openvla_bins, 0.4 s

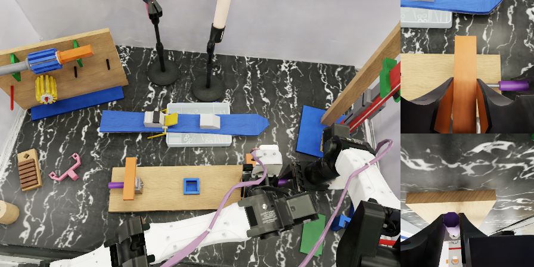R 238 140 864, -28 41 87, 2 91 -42, 17. L 136 107 784, -2 -57 82, 100 -2 1, 26. Camera 893, 1 -41 -91

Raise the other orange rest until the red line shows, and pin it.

128 128 128 128 128 128 0 128 128 128 128 128 128 0
